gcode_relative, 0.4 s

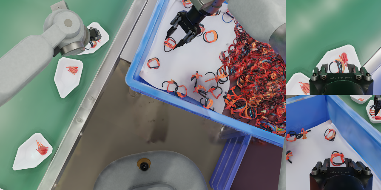R 530 -155 27, -27 52 -81, 89 46 0, 40. L 580 112 27, 23 -8 -97, 22 -97 14, 55. Camera 205 -6 1055, 16 -3 -99, -16 -99 0

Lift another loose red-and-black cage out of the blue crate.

T1 G91 G1 X-0.2 Y0.3 Z0.5 A0.2 B-0.1 C0.0 S0.0
T2 G91 G1 X0.1 Y0.0 Z-0.5 A0.0 B0.0 C0.0 S59.2
